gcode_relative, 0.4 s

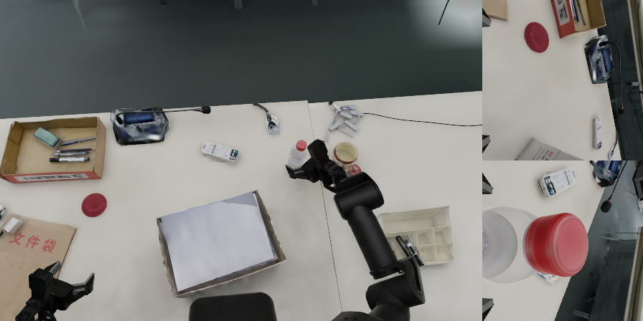R 595 -224 112, 65 50 -57, 61 -79 0, 99. L 249 448 190, 75 -26 -60, -34 -94 -2, 100. Camera 77 -30 1325, 39 0 -92, -4 -100 -2

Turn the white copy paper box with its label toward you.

T1 G91 G1 X-9.4 Y-6.7 Z11.8 A0.1 B-0.1 C0.0 S100.1
T2 G91 G1 X0.0 Y0.0 Z0.0 A0.0 B0.0 C0.0 S25.7
